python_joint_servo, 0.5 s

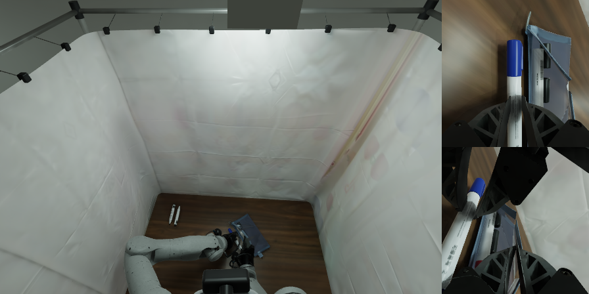R joints -118 -74 61 -107 -57 31 -18, 381 -118 61, 97 -7 -24, 20 -37 91, 6. L joints 29 -56 14 -104 -150 -24 31, 388 -58 27, 41 -46 -78, 38 -70 61, 15. Camera -64 -1 1250, 69 1 -72, -1 -100 -2
right.servo_j([-2.054, -1.292, 1.063, -1.866, -0.995, 0.549, -0.311])
right.gripper.move(0.006)
left.servo_j([0.500, -0.986, 0.252, -1.818, -2.620, -0.427, 0.547])
left.gripper.move(0.015)

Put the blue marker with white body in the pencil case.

right.gripper.move(0.000)
left.servo_j([0.554, -1.017, 0.234, -1.748, -2.612, -0.416, 0.433])
left.gripper.move(0.000)
